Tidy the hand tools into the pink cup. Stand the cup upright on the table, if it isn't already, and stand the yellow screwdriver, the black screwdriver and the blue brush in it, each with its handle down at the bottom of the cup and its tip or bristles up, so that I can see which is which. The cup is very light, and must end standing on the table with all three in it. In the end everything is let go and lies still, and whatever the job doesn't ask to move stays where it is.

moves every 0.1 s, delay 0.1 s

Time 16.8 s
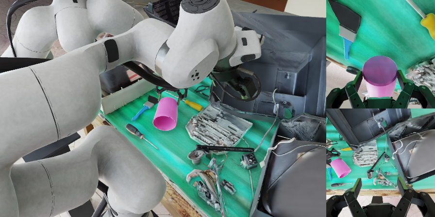C542 R553610387538586535569498428085e433573293 L509695469479592466598518488083e435576433

L498499499
L497500500
L497500500
hold
hold
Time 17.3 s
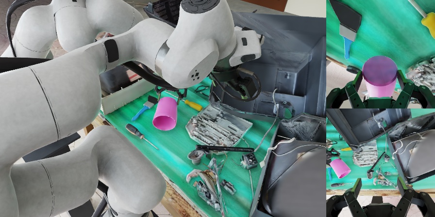C542 R553610387538586535569498428085e433573293 L508695469479592465598518489083e434575433

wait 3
L500503500
L500506500
L499512499502501500490
L499517499502502500490
L500521499502503500490
L501524501502503499490
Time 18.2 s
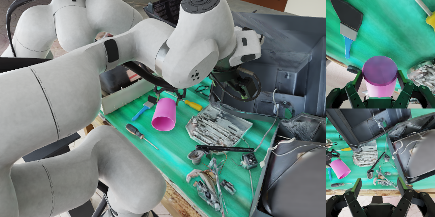C542 R553610387538586535569498428085e433573293 L507696468479591465598519489083e434575433

L503523503502503499490
L504520504502502499490
L505515504
L507512504501501498490
L507510504501501498514
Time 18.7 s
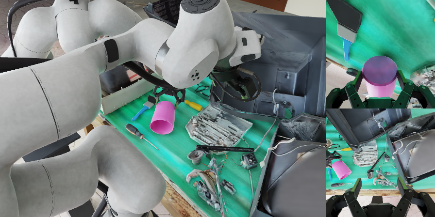C542 R553610387538586535569498428085e433573293 L506700467477591466597520488083e436577433

L507510504501501498500
L507510504501502498500
L506510504
L505507503
L504504502
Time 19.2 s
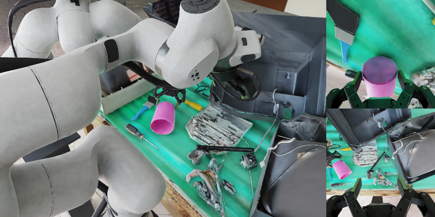C542 R553610387538586535569498428085e433573293 L506701468478592467597519487085e436578432

L504501502
L503500502
hold
hold
hold
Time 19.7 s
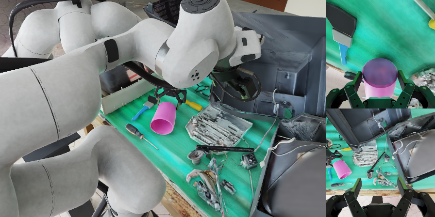C542 R553610387538586535569498428085e433573293 L508702469478592468597518486085e437579432

hold
L500496500
L500493501
L502484504
L503475507500499500500
L503466504503499499500
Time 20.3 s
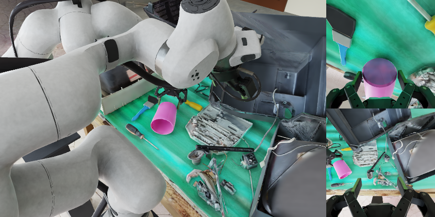C542 R553610387538586535569498428085e433573293 L509701470479592468598517486085e437578432

L502459501505498498500
L498457489509497496500
L495458478514496493500
L492464468518495490460e446457461
L487468460520494488460e438457458
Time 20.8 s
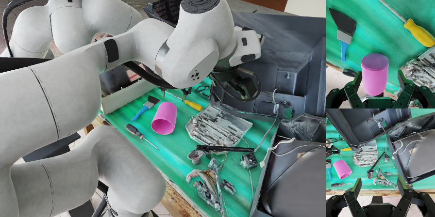C542 R553610387538586535569498428085e433573293 L515690470487596476599511489084e431573428

L483472457520493487460
L480475458520492486466
L479477460519492486476
L480478463518492485486
L481479464518492485495
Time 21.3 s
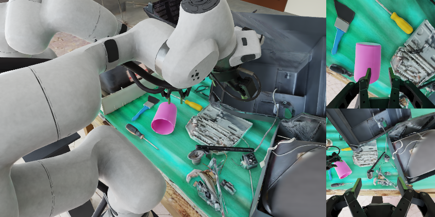C542 R553610387538586535569498428085e433573293 L517679454507600504600493496041e412563412

L483480465518492484500
L485481467519493484500
L487481471521492483500
L490483476522492483500
L492485480523492482500
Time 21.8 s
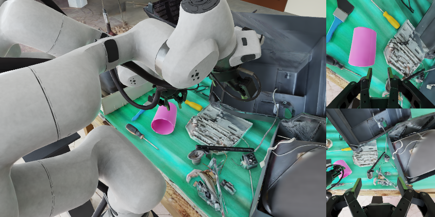C542 R553610387538586535569498428085e433573293 L515671437526594524596474499039e394563398

L493499487522492483500
L494512493521493484500
L494527502517493487500
L495537507513494489500
L495539510509495491500
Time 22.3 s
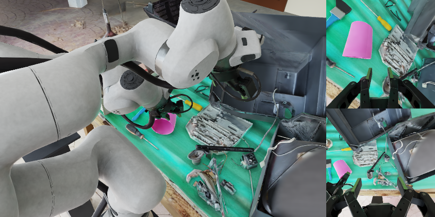C542 R553610387538586535569498428085e433573293 L514675427539581543591459496039e384578380

L497528511506496493500
L498523511505496494500e502529484
L499519508503496495500e501525487
L499518505502497495500
L500516503502497495500
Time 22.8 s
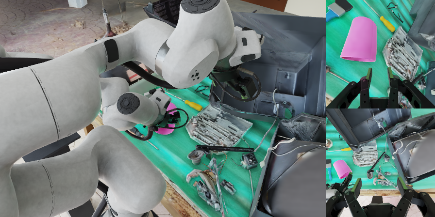C542 R553610387538586535569498428085e433573293 L513687429541576550589455495039e385590372

L501513502502497495500
L501510502501498495500
L502508502501498496500
L501507502501498496500
L501506501500498496500
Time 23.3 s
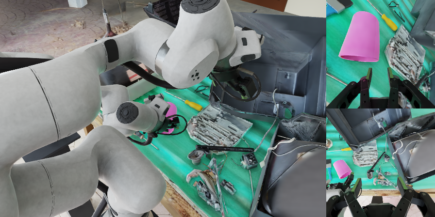C542 R553610387538586535569498428085e433573293 L513693429542574552588454494039e386595370

L501507501500498496500
L501504501500498496500
L501501502500498496500
L501499502500498496500
L500498501499498496500
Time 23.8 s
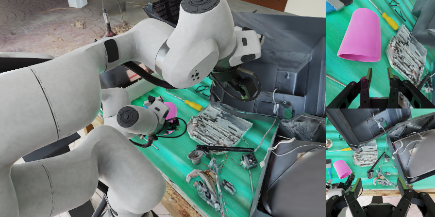C542 R553610387538586535569498428085e433573293 L513695429543574553588453494039e387597370

L500498501499498496500
L500498501499498497500
L499498502500498498500
L498498502
L498499501
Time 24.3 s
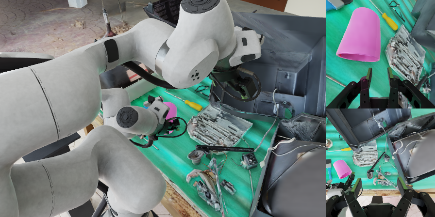C542 R553610387538586535569498428085e433573293 L514695429544573553587451495039e387597370

L498498501
L498498500
L498498500
L498498500
L495496500499502500500
L492494500497504500500
L491495503495507501500
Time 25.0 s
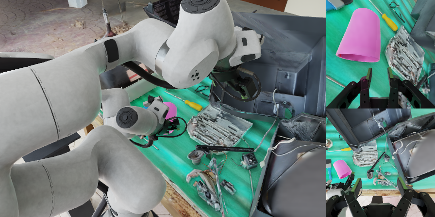C542 R553610387538586535569498428085e433573293 L514694429545572553586449495039e387596370

L490499504492509502500
L494506508492507504500
L499511512492505504500
L503509513493503504500
L504507512494503503500
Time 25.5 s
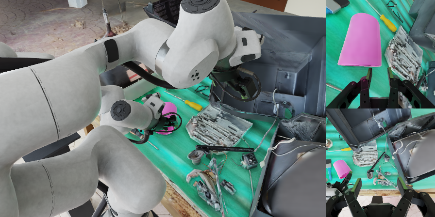C542 R553610387538586535569498428085e433573293 L513694434549572549585448491039e391591373

L503504507495503503500
L502503503496503503500
L500502498496502503500
L500501496496502502500
L500501495497502502460
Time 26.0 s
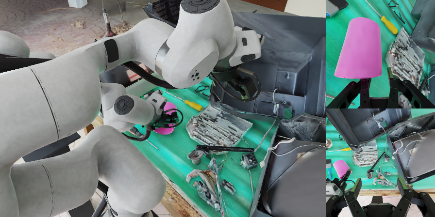C542 R553610387538586535569498428085e433573293 L514695438548574547586449492039e397587377

L500501496497502502460
L500501496497502502463
L500501496497502502472
L500500497497502502482
L500500498497501502492
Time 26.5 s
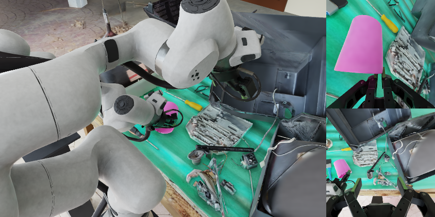C542 R553610387538586535569498428085e433573293 L514696437548575546586450491007e397586378

L500500499498501501494
L499501498499500501494
L499502498500500500494
L498502498
L498502499
